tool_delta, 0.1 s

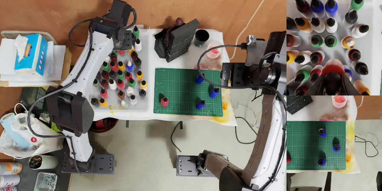R 291 592 260, 2 89 46, 100 0 -3, 98. L -94 718 447, -1 91 40, 100 0 1, 20. Camera 897, 0 95 31, 100 0 0

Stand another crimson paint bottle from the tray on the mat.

L473538484496499509480
